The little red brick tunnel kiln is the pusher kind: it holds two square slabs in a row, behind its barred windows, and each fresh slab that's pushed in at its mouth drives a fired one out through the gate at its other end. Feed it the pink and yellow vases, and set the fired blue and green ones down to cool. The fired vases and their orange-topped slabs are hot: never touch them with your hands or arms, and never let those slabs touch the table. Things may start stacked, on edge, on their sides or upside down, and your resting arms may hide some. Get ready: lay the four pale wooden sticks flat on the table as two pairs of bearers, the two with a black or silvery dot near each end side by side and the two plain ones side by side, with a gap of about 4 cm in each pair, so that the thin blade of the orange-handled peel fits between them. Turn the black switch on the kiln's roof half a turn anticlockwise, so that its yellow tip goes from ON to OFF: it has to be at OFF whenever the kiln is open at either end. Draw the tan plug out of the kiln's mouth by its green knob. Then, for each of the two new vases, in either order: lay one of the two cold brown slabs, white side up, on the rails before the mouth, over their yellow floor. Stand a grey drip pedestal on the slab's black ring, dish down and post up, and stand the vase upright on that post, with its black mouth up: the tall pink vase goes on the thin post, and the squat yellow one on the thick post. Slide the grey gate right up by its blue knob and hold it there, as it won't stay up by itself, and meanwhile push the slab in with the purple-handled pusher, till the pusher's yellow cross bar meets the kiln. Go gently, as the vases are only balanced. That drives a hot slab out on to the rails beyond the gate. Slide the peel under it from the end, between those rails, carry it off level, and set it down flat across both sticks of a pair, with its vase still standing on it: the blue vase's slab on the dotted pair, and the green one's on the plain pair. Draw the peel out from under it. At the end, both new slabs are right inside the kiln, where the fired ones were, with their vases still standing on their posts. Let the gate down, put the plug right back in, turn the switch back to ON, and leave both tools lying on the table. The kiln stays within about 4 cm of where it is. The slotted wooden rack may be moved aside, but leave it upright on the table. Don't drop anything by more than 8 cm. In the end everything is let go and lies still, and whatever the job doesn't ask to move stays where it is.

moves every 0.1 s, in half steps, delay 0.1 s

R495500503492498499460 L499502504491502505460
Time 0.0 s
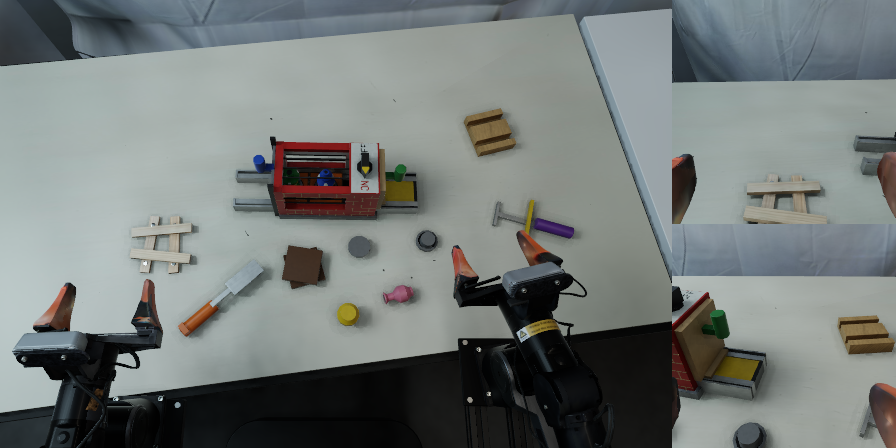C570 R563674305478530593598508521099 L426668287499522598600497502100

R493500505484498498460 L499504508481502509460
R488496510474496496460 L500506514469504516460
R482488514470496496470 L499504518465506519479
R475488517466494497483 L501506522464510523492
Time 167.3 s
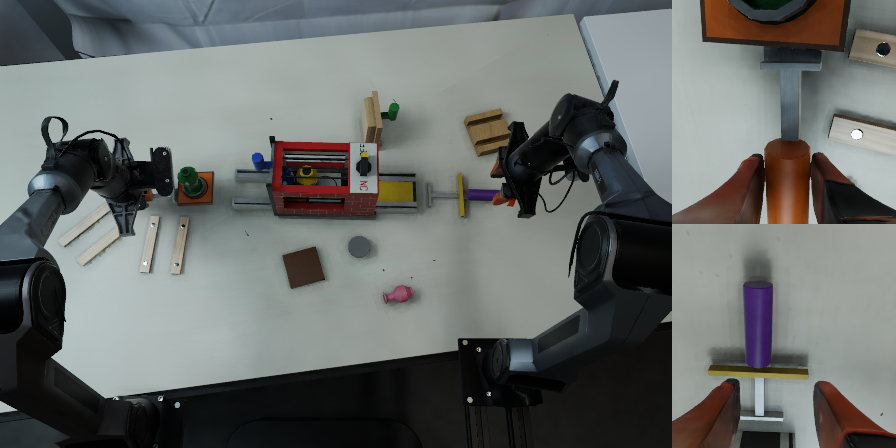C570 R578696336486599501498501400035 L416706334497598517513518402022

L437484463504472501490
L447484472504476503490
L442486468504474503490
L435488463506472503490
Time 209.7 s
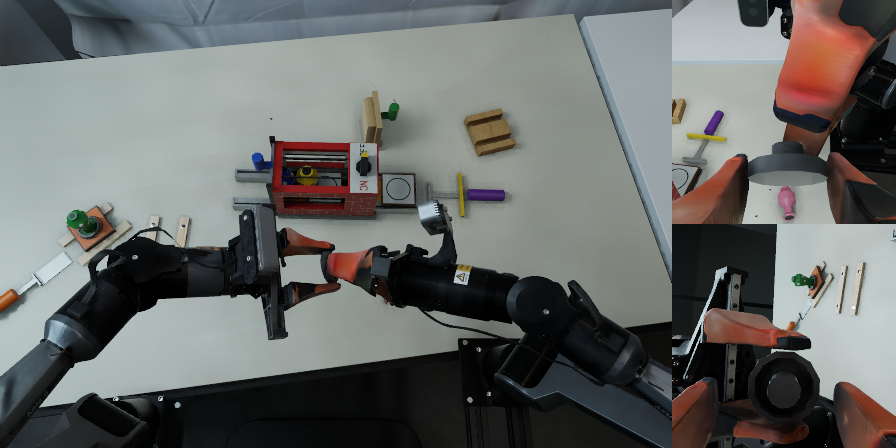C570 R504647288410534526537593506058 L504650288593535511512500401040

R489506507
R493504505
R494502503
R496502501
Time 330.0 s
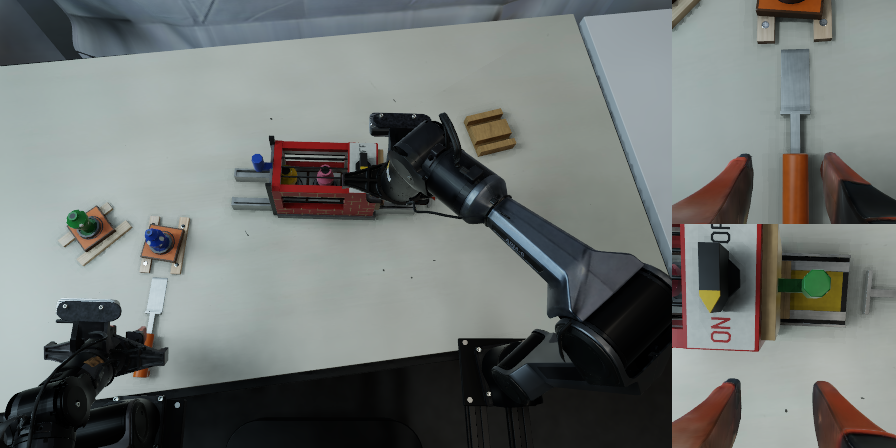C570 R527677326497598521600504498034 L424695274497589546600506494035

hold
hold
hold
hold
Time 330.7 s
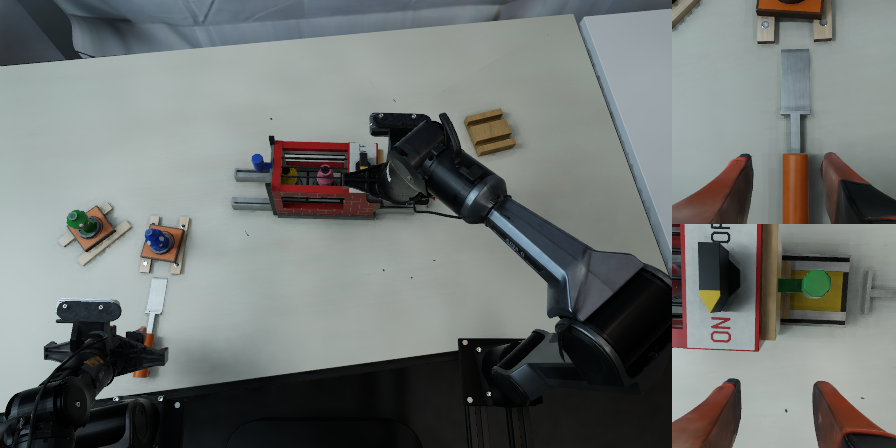C570 R527677326497598521600504498034 L424695274497589546600506494035

done
